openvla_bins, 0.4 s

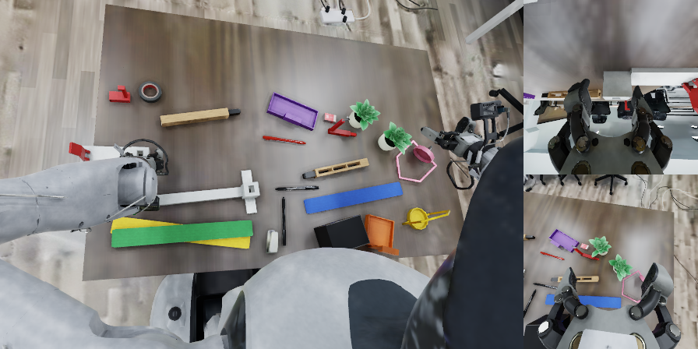R 479 -134 817, -34 -66 67, 94 -18 31, 121. L -322 -47 825, -23 -27 93, -97 -2 -25, 69. Camera 875, 26 -24 -94

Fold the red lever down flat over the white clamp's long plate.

128 128 128 128 128 128 255 129 127 128 128 128 128 147
